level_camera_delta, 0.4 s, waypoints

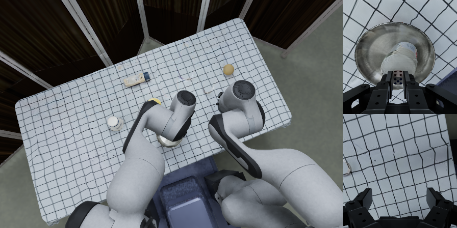R 223 997 225, 0 100 1, 11 1 -99, 74. L -1 1063 140, -17 96 -25, 84 1 -54, 14. Camera 1199, 0 98 21, 100 0 0

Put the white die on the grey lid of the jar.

R500500500499499500499 L503503504500501500486
